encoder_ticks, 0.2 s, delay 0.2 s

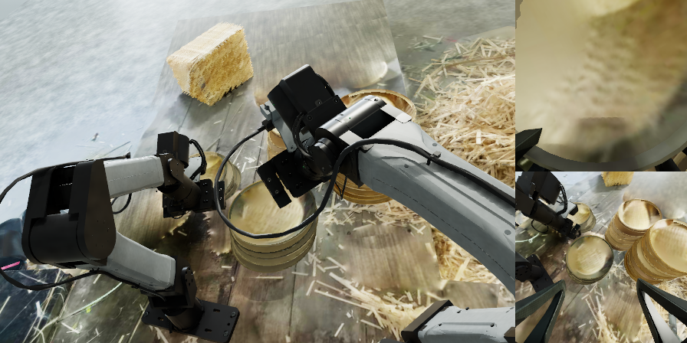R joints 52 59 63 -50 2 2, 185 0 245, 46 53 -71, 76 -65 0, 98. L joints 15 71 31 -26 -3 -2, 248 305 31, 37 16 -91, 31 -95 -4, 98. Camera -244 -216 702, 61 42 -67, 32 -91 -27
2645,2721,2768,1484,2074,2074,98,2216,2856,2404,1749,2009,2023,98

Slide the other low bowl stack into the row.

2645,2721,2768,1484,2074,2074,98,2227,2867,2363,1865,2038,2041,98
